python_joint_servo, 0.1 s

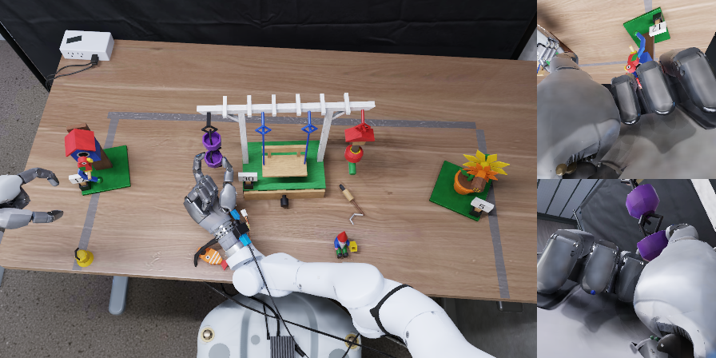R joints -10 7 -121 -43 -161 -13 65, 540 180 162, 72 -13 68, -18 -98 -1, 37, tips -48 -143 236, -46 -189 237, -20 -146 137, 1 -146 132, 19 -154 122. L joints 97 40 -59 -116 3 -12 -54, 369 470 276, 17 -51 -85, 93 37 -4, 58, tips -41 137 235, -40 205 236, -8 146 136, 12 148 130, 31 153 121. Camera 26 25 1133, 43 2 -90, 5 -100 0
right.servo_j([-0.172, 0.122, -2.104, -0.745, -2.805, -0.234, 1.130])
right.gripper.move(0.037)
right.move_thumb(-0.048, -0.143, 0.236)
right.move_index(-0.046, -0.189, 0.237)
right.move_middle(-0.020, -0.146, 0.137)
right.move_ring(0.001, -0.146, 0.132)
right.move_little(0.019, -0.154, 0.122)
left.servo_j([1.686, 0.695, -1.023, -2.016, 0.054, -0.205, -0.943])
left.gripper.move(0.058)
left.move_thumb(-0.041, 0.137, 0.235)
left.move_index(-0.040, 0.205, 0.236)
left.move_middle(-0.008, 0.146, 0.136)
left.move_ring(0.012, 0.148, 0.130)
left.move_little(0.031, 0.153, 0.121)

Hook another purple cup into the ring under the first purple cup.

right.servo_j([-0.192, 0.147, -2.097, -0.670, -2.804, -0.275, 1.111])
right.gripper.move(0.000)
left.gripper.move(0.060)
left.move_index(-0.040, 0.204, 0.236)
left.move_ring(0.012, 0.148, 0.131)
